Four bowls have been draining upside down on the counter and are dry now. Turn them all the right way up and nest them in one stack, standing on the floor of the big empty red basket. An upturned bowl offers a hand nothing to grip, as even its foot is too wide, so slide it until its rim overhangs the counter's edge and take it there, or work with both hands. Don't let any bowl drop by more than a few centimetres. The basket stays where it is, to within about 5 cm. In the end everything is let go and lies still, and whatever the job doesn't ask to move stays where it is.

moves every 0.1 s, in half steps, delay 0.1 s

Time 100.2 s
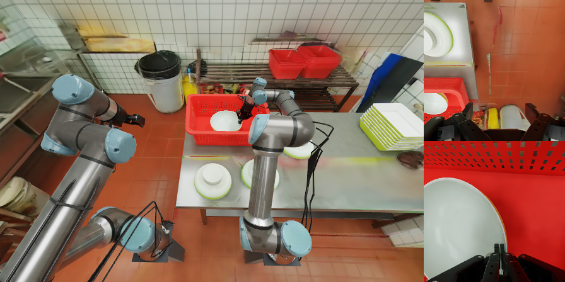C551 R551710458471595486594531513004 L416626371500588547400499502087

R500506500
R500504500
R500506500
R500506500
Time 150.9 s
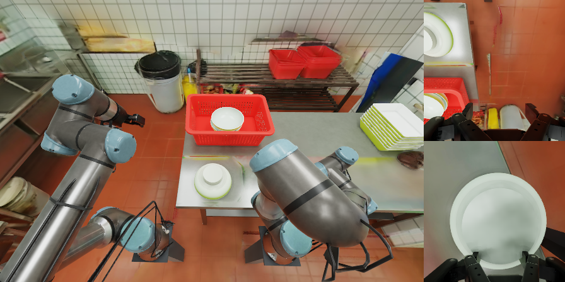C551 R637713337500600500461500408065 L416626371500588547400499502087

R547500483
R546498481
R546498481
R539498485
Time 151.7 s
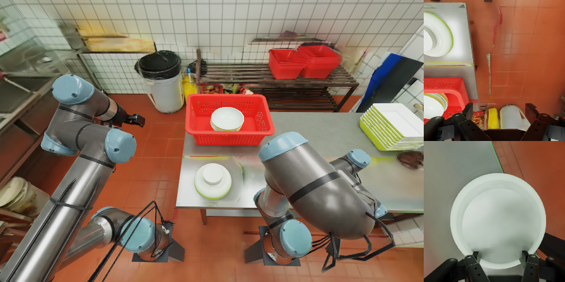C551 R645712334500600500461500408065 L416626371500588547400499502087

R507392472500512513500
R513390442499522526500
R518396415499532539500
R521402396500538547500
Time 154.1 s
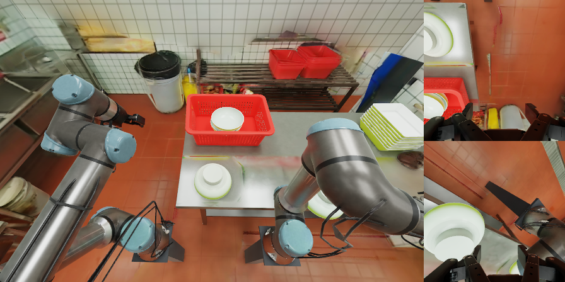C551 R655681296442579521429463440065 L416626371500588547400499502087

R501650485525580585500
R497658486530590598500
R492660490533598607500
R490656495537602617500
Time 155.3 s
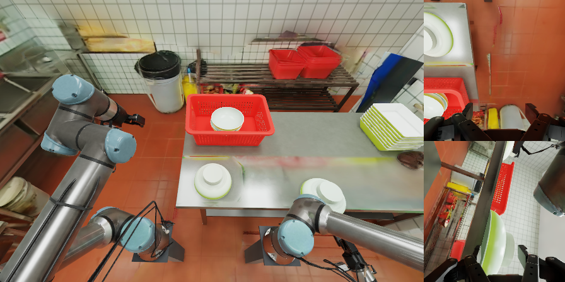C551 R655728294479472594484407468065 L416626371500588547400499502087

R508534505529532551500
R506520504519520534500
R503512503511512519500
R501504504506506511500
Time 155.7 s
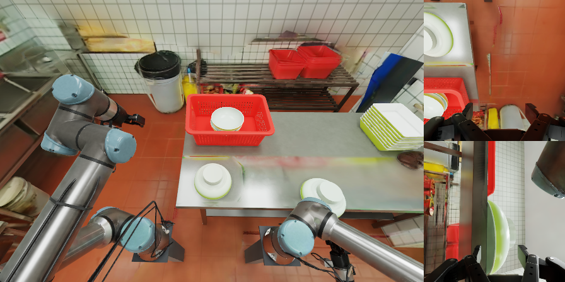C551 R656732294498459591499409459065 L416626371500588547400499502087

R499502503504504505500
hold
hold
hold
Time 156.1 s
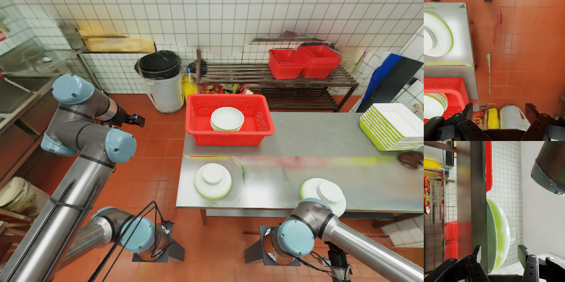C551 R656732294501457590500410457065 L416626371500588547400499502087

hold
R500484523
R500468545
R499456560
R500450568
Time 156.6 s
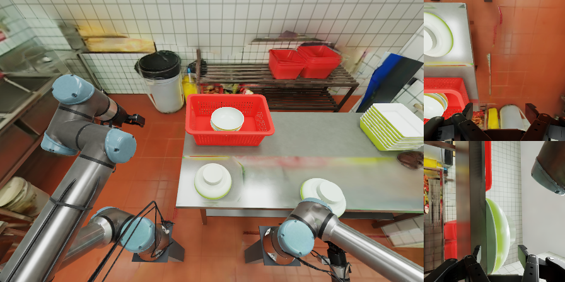C551 R656730298501457590500410457065 L416626371500588547400499502087

R500454564
R500458558
R500470540
R499480526
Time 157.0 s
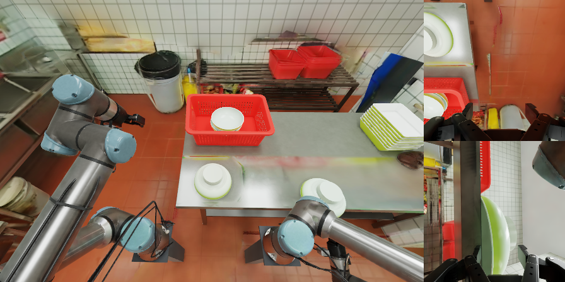C551 R656725305501457590500410457065 L416626371500588547400499502087

R499490513
R500494506
R501498502
hold
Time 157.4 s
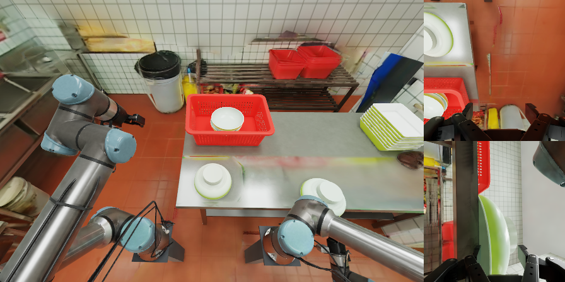C551 R656723307501457590500410457065 L416626371500588547400499502087

hold
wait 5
R500498500501500502460
R500498500501500502460
R498496501501500502460
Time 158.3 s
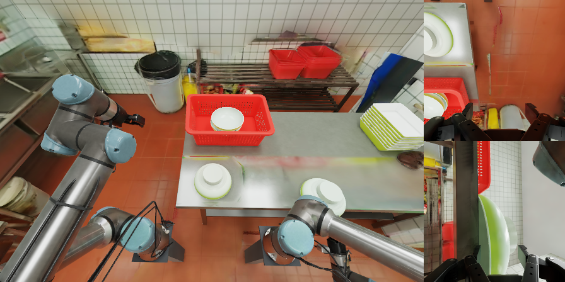C551 R656723307500457590500410457065 L416626371500588547400499502087

R498496501
R498492501500500500460
R500490500500500500460
R501474502500500500465
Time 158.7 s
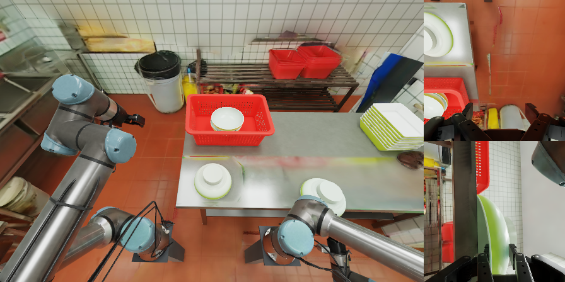C551 R656723307501457590500410457035 L416626371500588547400499502087

R501458502500500500465
R500434506500500500466
R501416508500500500467
R499400515499500498469
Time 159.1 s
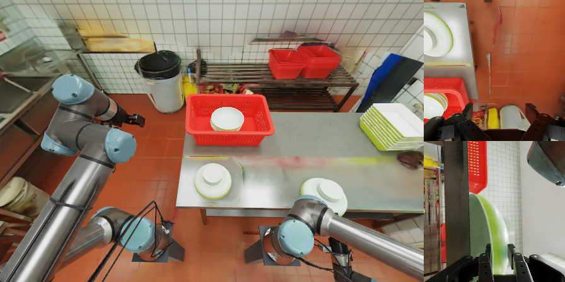C551 R656717307501457590501410457028 L416626371500588547400499502087

R499390522499500498472
R500388528499500498475
R499388532500500500477
R500396534500500500480
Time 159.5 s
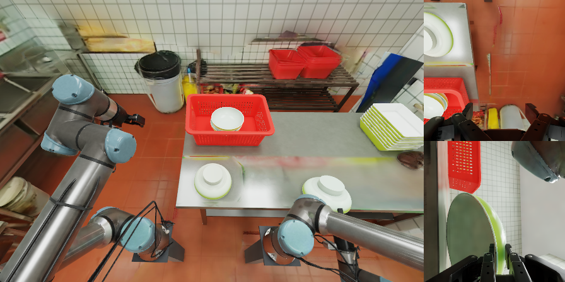C551 R656704310500457590500410457018 L416626371500588547400499502087

R501402536500500500482
R499410539500500500485
R501416542500500500486
R500420545500500500488
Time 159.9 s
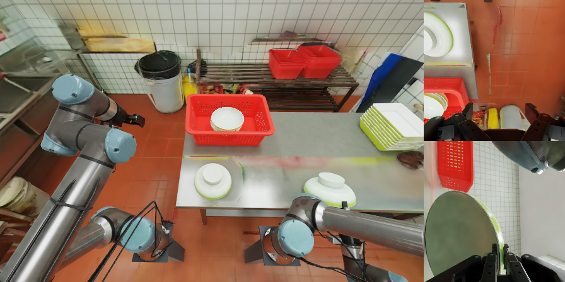C551 R656692314500457590501410457010 L416626371500588547400499502087

R501424549500500500490
R484414572498494488492
R469402595498488477492
R455390615498482467492
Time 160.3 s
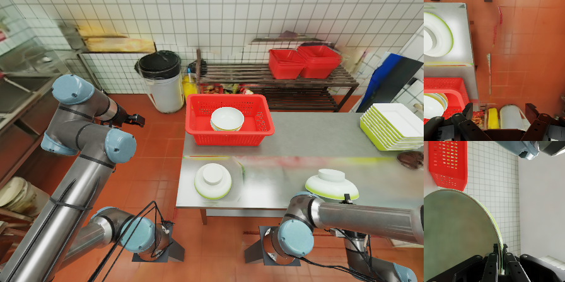C551 R655682321498457590499410457008 L416626371500588547400499502087

R445382629497478458492
R454408602498482467492
R451406605499480464492
R450404608499480462492
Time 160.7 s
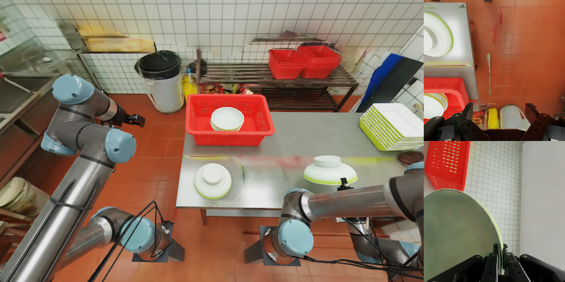C551 R649670334484460590489410458008 L416626371500588547400499502087

R446394620499476458492
R441384630499474456492
R453408603498480465492
R451406605499480464492
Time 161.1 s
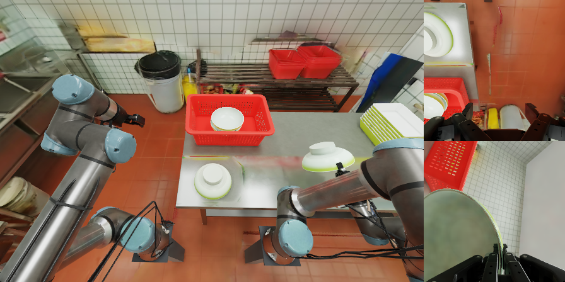C551 R643657348469464588478413457008 L416626371500588547400499502087

R448404609499480462492
R446394618497478458492
R441386628499476456492
R452408601498480465492
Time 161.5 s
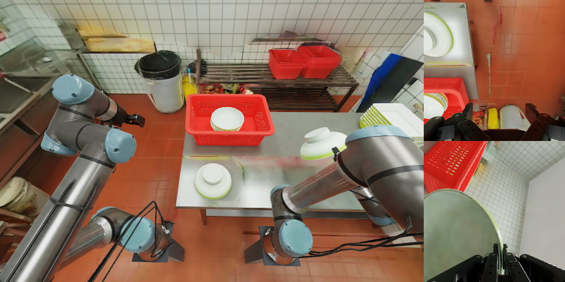C551 R638646361457471585468416455008 L416626371500588547400499502087

R454414594498482467492
R458420588499482468492
R464432577500486472492
R469440567500488477492
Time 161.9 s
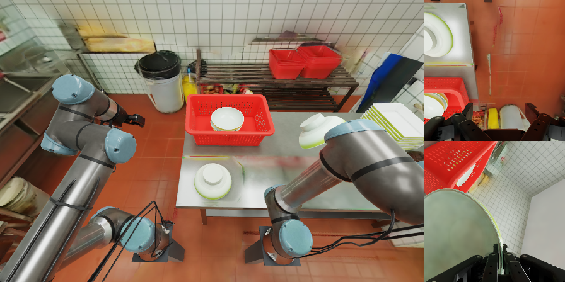C551 R632636373447478582461421453008 L416626371500588547400499502087

R479458546501492485492
R485474529500494489492
R493486515500496494492
R496494508
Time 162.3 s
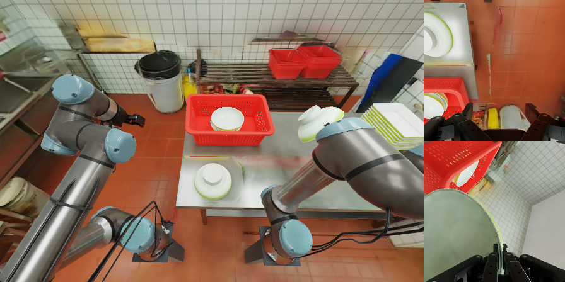C551 R630631378443482580457424452008 L416626371500588547400499502087

R498496505
hold
hold
hold
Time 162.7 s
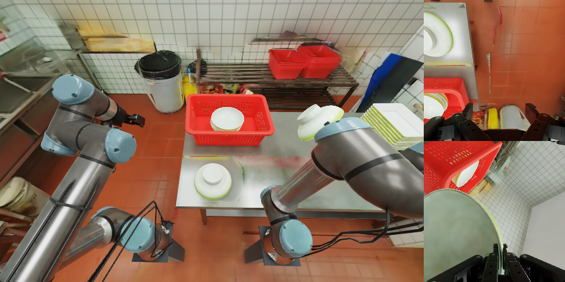C551 R630630379442482579457424451008 L416626371500588547400499502087

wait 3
R496502501503498497492
R482502509509488484492
R461506521520474463492
R434512535535454440492
R409522548554434416492
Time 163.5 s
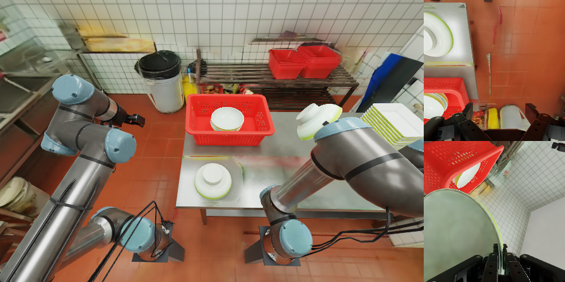C551 R627631380435484575453431445008 L416626371500588547400499502087

R389536562573414396492
R373554577593394383492
R365574590612376376492
R364590610626360375492
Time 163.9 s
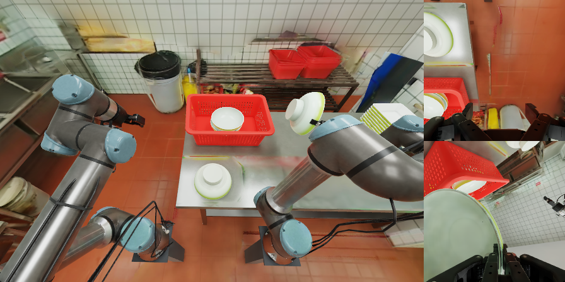C551 R613635388409501542459474413008 L416626371500588547400499502087

R364602633639348379492
R366604662646338387492
R362598692649330396492
R394572656613368424492
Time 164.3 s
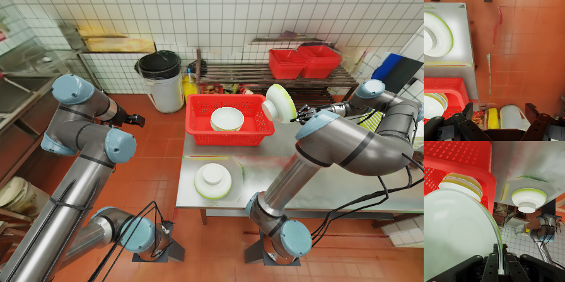C551 R597647404409541493523536410008 L416626371500588547400499502087

R383558675611368431492
R369540689607372437492
R348526705608368439492
R373514664583398454492
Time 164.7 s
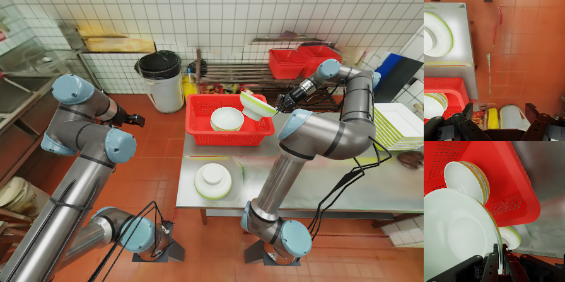C551 R582654425436573475576553461008 L416626371500588547400499502087

R363500661578402458492
R363490644570414464492
R369484629563422468492
R391484602550438475492
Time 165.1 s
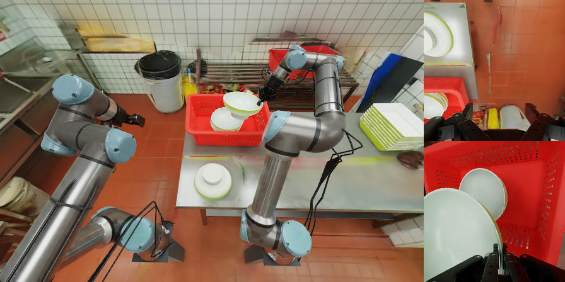C551 R566654444460590481590542511008 L416626371500588547400499502087

R423488569532458484492
R453494541520476491492
R476498522509488495492
R489500510506494498492
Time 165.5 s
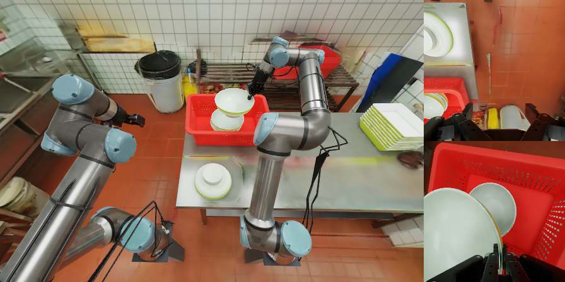C551 R557652452469594488589533532008 L416626371500588547400499502087

R496502506
R497502503
hold
hold
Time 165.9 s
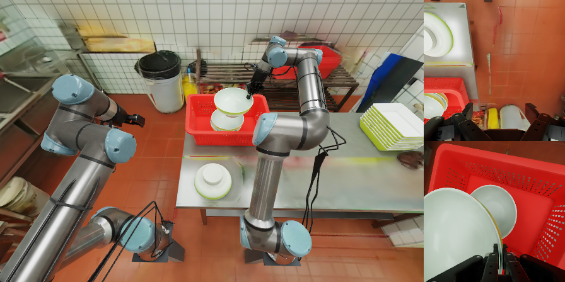C551 R556652453470595489588532534008 L416626371500588547400499502087

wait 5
R496546523498502501492
R482652566495504504492
R466760600494508507492
R467744589494506507492
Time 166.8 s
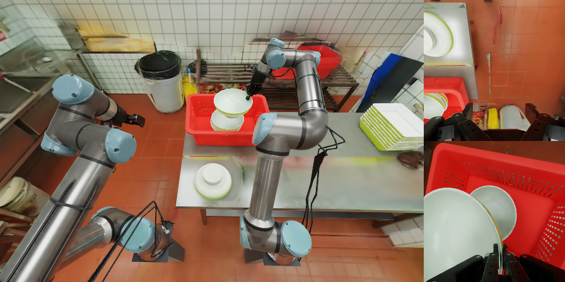C551 R555661457469594488589533532008 L416626371500588547400499502087

R475690565496504506492
R475666548495504504492
R483612530
R488578519
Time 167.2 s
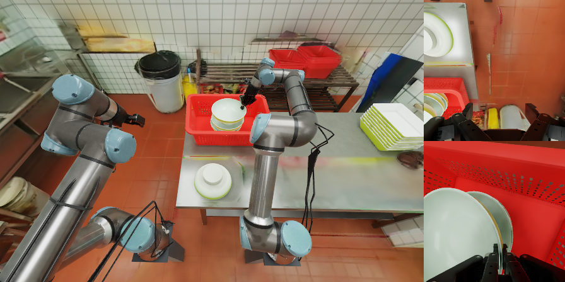C551 R552685466466593487588536530008 L416626371500588547400499502087

R492548512
R496526506
R497512503
hold
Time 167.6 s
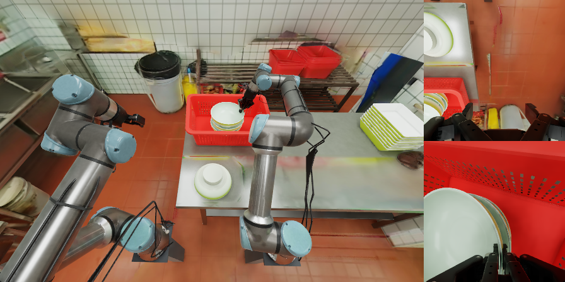C551 R551692467466593486588537529008 L416626371500588547400499502087

R499496498
R501492497
R501492497
R501492497
R501492497
R502492499
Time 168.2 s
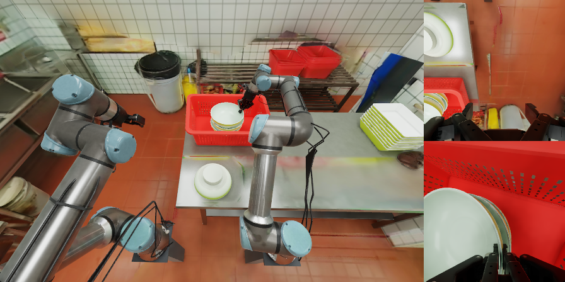C551 R551692467466593486588537529008 L416626371500588547400499502087

R502496499
hold
hold
hold
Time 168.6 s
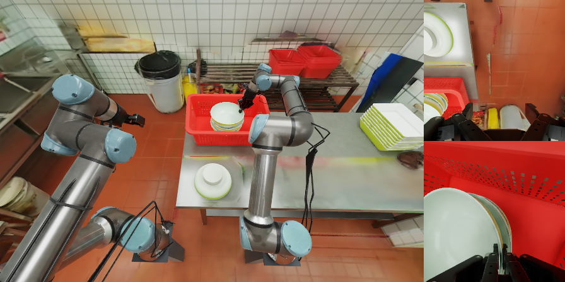C551 R551691467466593487588536529008 L416626371500588547400499502087

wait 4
R500504500
R500506500
R500508500
R500510500
R500508500
R500508500
R499508498
